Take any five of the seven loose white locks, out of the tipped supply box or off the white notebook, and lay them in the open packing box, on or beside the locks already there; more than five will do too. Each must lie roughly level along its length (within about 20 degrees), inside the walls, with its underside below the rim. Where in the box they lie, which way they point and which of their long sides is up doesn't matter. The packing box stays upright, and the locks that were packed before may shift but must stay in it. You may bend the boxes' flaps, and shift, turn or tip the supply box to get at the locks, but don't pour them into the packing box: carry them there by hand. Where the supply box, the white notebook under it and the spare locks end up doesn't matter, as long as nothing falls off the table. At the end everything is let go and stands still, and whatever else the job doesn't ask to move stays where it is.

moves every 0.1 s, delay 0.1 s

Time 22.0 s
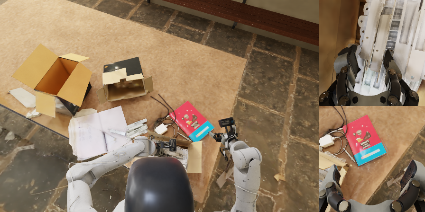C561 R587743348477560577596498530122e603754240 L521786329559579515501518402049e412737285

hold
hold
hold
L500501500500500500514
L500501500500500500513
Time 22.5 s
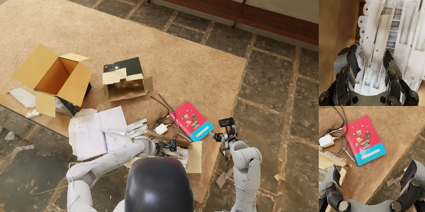C561 R587743348477560577596498530122e603754240 L521786329559579515500518402049e412737285

L500500500500500500511
hold
hold
hold
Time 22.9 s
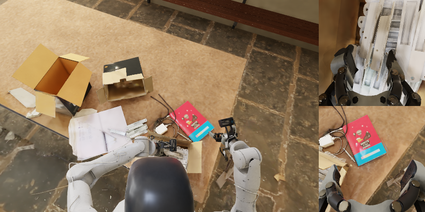C561 R587743348477560577596498530122e603754240 L521786329560579514500518402060e412737285

hold
L495491500
L491482501
L475469506
L461460509
L445473515
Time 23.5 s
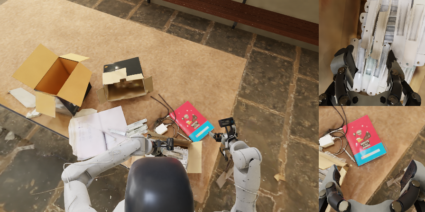C561 R587743348477560577596498530122e603754240 L512776329559579513500516401060e404732283

L437489516
L431500516
L432500515
L433501518
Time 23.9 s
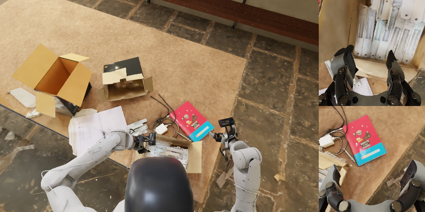C561 R587743348477560577596498530122e603754240 L486773334560579513499518402060e390725276

L432504521
L434509526499497501500
L437512530498497503500
L445515531498497503493
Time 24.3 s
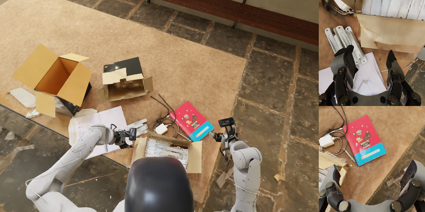C561 R587743348477560577596498530122e603754240 L460777343558580512499516401060e383718271

L452514533498497503493
L454516532497497504492
L452516533498498506495
L453517533498498506493
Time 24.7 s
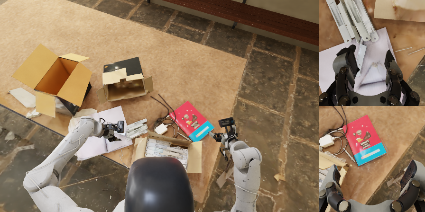C561 R587743348477560577596498530122e603754240 L443783355556582511502512401051e386708279

L452517533498498505495
L461513526498499505495
L470509519499499505500
L486504510
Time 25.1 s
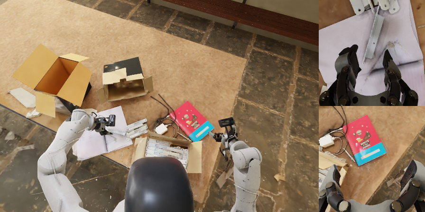C561 R587743348477560577596498530122e603754240 L428789366552585510503509400045e394702290

L494502503
hold
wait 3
L505505499500501500500
L510512497500503500500
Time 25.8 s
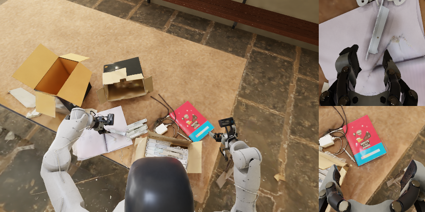C561 R587743348477560577596498530122e603754240 L427790366551585510503510401044e397702292

L516519495500503500500
L518522494500502500500
L517519493e510503506
L516515494e510500506
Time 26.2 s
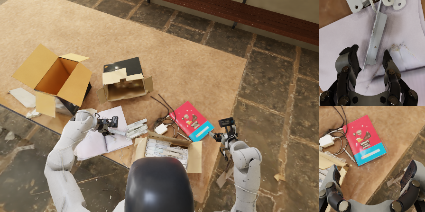C561 R587743348477560577596498530122e603754240 L434797365552585509501510401044e400705293

L506508496499501501460
L502502499499501500460
L500500500500500500469
L499501500500500500479
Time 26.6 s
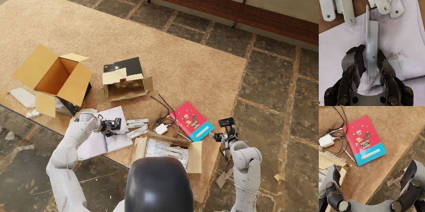C561 R587743348477560577596498530122e603754240 L436799364552585508500509400022e402704295

L500500499500500500479
L499500500500500500479
L491492500
L482484501
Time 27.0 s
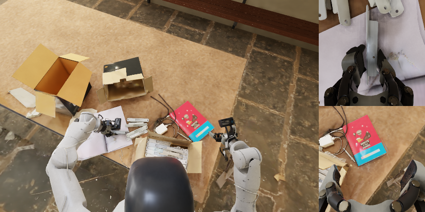C561 R587743348477560577596498530122e603754240 L435798363552585507499509400022e400703294

L482474501
L490469499
L497479499
L500492501e500491501
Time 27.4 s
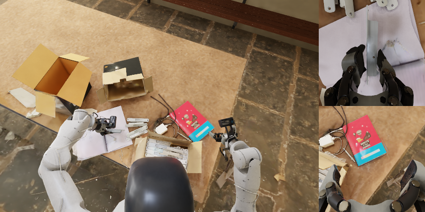C561 R587743348477560577596498530122e603754240 L430790363552585508500509400022e397699292

Le503495502
hold
hold
hold
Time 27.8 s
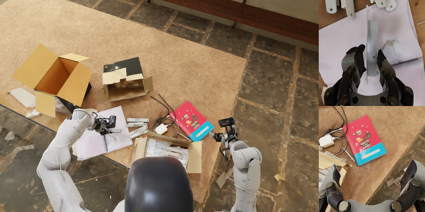C561 R587743348477560577596498530122e603754240 L430789363552585508500509400022e396696292

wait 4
L505492494499502500490
L510483488499504501490
L525473473498507501490
L537468460497509501490
L548474451498508500490e488463486
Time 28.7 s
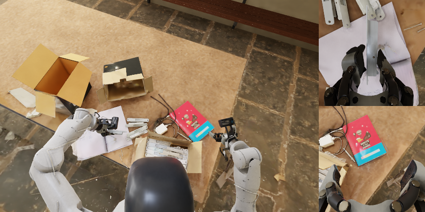C561 R587743348477560577596498530122e603754240 L438780354550586501491507401022e393688289

L550483449499506500490e493468488
L551492448497506501490
L556494453498506500490
L563496463499504500490
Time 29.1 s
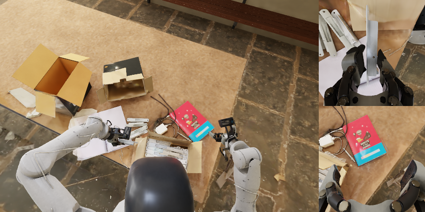C561 R587743348477560577596498530122e603754240 L460775336550586497485505401022e392678287

L568498471
L570499477
L571501479
L566506481e534514523
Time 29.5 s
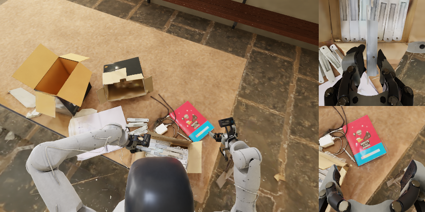C561 R587743348477560577596498530122e603754240 L488774328550586497485505401022e402676294

L560509482e532519521
L537520488
L516530493
L502529498
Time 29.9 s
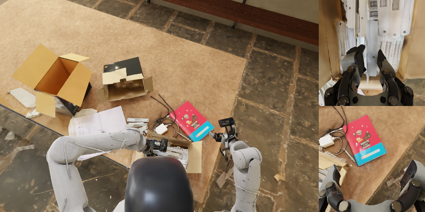C561 R587743348477560577596498530122e603754240 L504781324550586496483505402022e412682300

L500521497
L498513497
L497509495
L496508495
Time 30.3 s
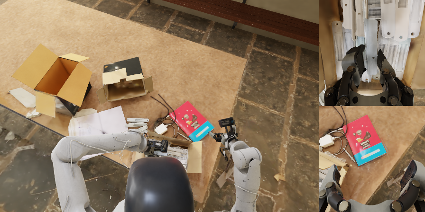C561 R587743348477560577596498530122e603754240 L505784324551586496484506402021e414685301

L496508495
L496507496
L496507496
L496507495
L496507495
L496507496
L496507496
L496507495
L496507495
L496507495
L496507496499500502514
L496507496499500502513
L496507495499501502510
L499502498
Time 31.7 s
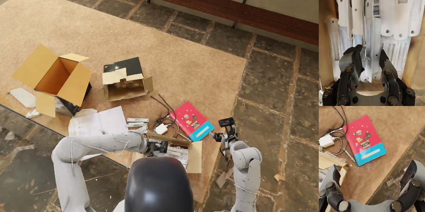C561 R587743348477560577596498530122e603754240 L504786323550587496483505402032e414686302

hold
hold
hold
L495491500
L491480501
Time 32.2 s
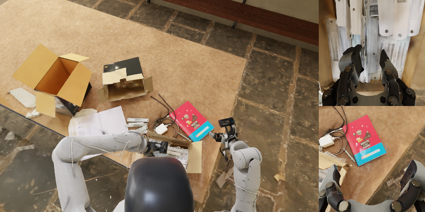C561 R587743348477560577596498530122e603754240 L503786323549587495482504402033e412684300

L474467509
L459460514
L444474522
L437490524e459505475
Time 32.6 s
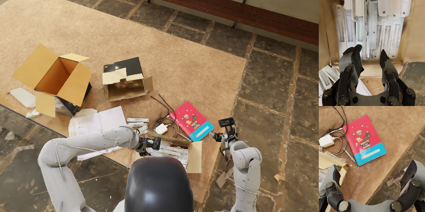C561 R587743348477560577596498530122e603754240 L488773327550587494481504402033e402679294

L434504527500497500500e465515478
L438508530500495498500
L448514530500483497511
L454520531499470496511
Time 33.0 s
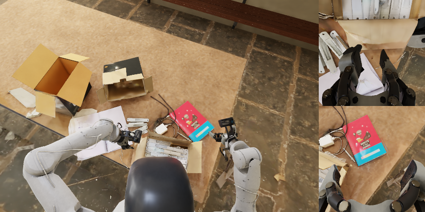C561 R587743348477560577596498530122e603754240 L464776339551586501492505400036e390683287

L460526527498467495516
L462530528498467495511
L471526520498475497511
L478520515498481498507
